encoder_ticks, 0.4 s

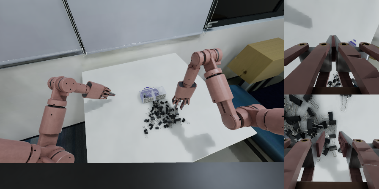R joints -49 95 93 -80 3 118 17, 482 -213 60, 1 0 -100, -2 -100 0, 28. L joints -109 -116 92 -108 -2 87 -64, 570 187 77, 48 -46 -74, 53 -52 67, 0. Torso joints 67. Base. Camera 59 0 658, 66 0 -75, 0 -100 -1
1491,3131,3111,1133,2083,3394,2241,28,811,730,3096,819,2027,3037,1317,0,67,0,0,2048

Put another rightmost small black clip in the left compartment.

1485,3100,3157,1175,2137,3348,2172,28,811,730,3096,819,2027,3037,1317,0,67,0,0,2048
